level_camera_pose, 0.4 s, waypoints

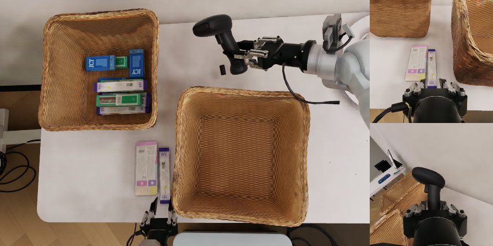R 35 725 288, -87 40 29, 48 52 71, 35. L -147 864 -79, -3 80 60, 100 0 4, 36. Camera 905, -10 98 15, 99 10 0
R509681322413540529548552571035 L463716230497580560600500504036

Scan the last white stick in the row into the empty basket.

R509681322413540529548552571000 L463722236497580561600500504036
